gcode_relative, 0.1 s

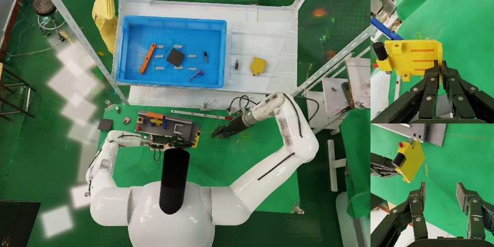R 330 -219 197, -10 49 -87, 0 -87 -49, 43. L 302 -90 115, -1 -94 -34, -79 22 -58, 5. Camera 40 -42 1347, 30 -1 -95, -1 -100 1

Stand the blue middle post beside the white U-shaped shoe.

T1 G91 G1 X-6.7 Y-14.6 Z1.1 A1.9 B-5.0 C3.1 S43.8
T2 G91 G1 X3.1 Y2.3 Z6.1 A-2.4 B4.5 C3.0 S0.0
